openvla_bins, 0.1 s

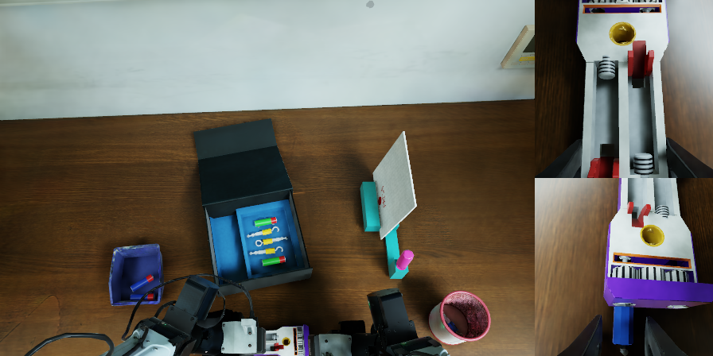R 102 337 864, -69 26 67, -4 -94 33, 26. L -39 326 871, 64 35 68, 2 88 -48, 44. Camera 941, -1 -47 -88

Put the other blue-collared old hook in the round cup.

128 128 128 128 128 128 56 128 128 128 128 128 128 74
